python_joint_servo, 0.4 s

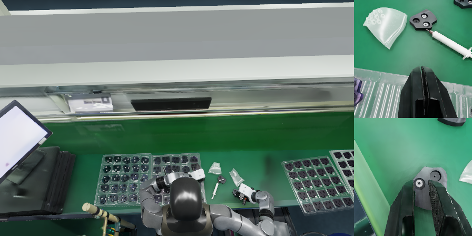R joints 30 -65 -14 13 27 -18 68, 134 -298 18, 32 56 -76, 87 -50 -1, 14. L joints -55 23 -55 -17 -48 57 -4, 214 -118 49, 13 -77 -63, -98 -18 1, 0. Camera -128 38 1177, 56 -1 -83, -3 -100 -1
right.servo_j([0.521, -1.138, -0.246, 0.232, 0.472, -0.308, 1.183])
right.gripper.move(0.014)
left.servo_j([-0.954, 0.401, -0.967, -0.305, -0.846, 0.994, -0.071])
left.gripper.move(0.000)

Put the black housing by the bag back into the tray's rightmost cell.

right.servo_j([0.555, -1.154, -0.288, 0.235, 0.505, -0.296, 1.199])
right.gripper.move(0.042)
